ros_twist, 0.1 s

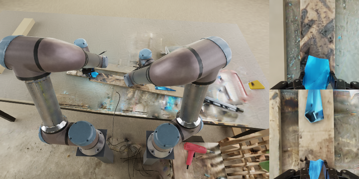R 453 -101 43, 0 0 -100, -98 22 0, 31. L 525 302 42, 0 0 -100, -99 17 0, 54. Camera -189 -41 976, 53 0 -85, 3 -100 2

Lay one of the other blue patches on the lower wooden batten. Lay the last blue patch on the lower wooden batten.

right_twist: {linear: {x: 0.001, y: -0.001, z: -0.010}, angular: {x: 0.00, y: 0.00, z: 0.00}}
right_gripper: {position: 0.000}
left_twist: {linear: {x: -0.001, y: 0.000, z: -0.011}, angular: {x: 0.00, y: 0.00, z: 0.00}}
left_gripper: {position: 0.014}
